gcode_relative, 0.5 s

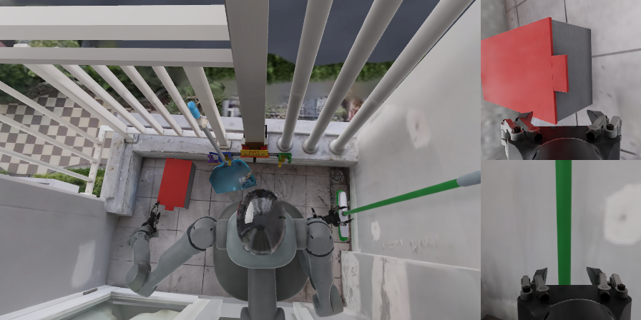R 131 -479 294, 31 -92 -25, -95 -32 0, 62. L 140 629 137, 69 -2 -72, -72 11 -69, 85. Camera -11 6 1834, 26 7 -96, 4 -100 -7

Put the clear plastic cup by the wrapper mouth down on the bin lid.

T1 G91 G1 X0.0 Y0.0 Z0.0 A0.0 B0.0 C0.0 S61.8
T2 G91 G1 X39.3 Y35.1 Z-14.2 A3.8 B6.0 C1.5 S86.0
